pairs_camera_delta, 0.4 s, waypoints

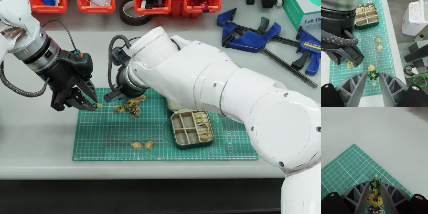R -97 -38 1011, -35 17 92, 74 -55 39, 17. L -155 -7 879, 46 57 68, -14 81 -57, 17. Camera 850, 0 -57 -82

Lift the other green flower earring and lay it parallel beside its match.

R: position x=-1 y=-31 z=-41 rotation rx=+0.2 ry=-0.3 rz=+0.3 grip=-4 | L: position x=+0 y=+0 z=+0 rotation rx=+0.0 ry=+0.0 rz=+0.0 grip=-4
